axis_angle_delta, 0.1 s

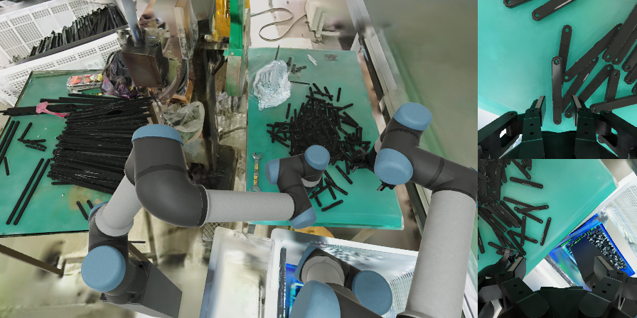R 318 -386 313, -3 -1 -100, -66 -75 2, 85. L 346 -219 88, 0 0 -100, 46 -89 0, 33. Camera -148 -15 1101, 54 4 -84, 9 -100 1

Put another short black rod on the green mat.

right position: 0.0 0.0 0.0
left position: 0.2 0.2 -0.8; rotation: 0.32 0.12 0.94 0.3; gripper: 3.3
